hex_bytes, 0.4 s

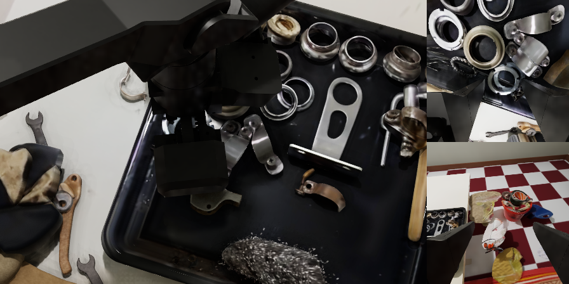R 365 474 47, 33 62 71, 90 0 -43, 85. L -29 732 264, -1 100 0, 11 0 -99, 53. Camera 749, 0 95 31, 100 0 0

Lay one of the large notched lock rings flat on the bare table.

80080080080080080002D7FB80380780C8067E5716
